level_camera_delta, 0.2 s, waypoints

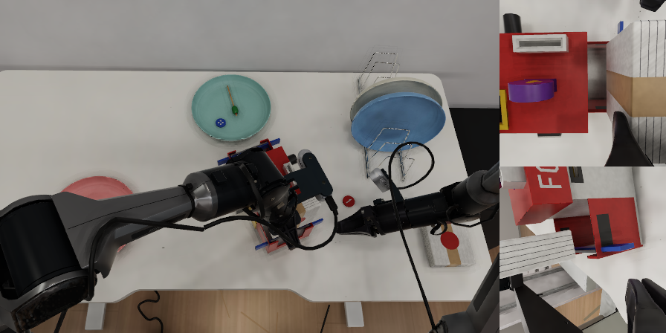R 206 777 249, -85 53 -6, 53 85 4, 3. L 72 672 237, 23 97 11, 41 1 -91, 28. Camera 854, 2 90 44, 100 -2 0

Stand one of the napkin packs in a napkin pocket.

R500500499500499500499 L499512502500500500494
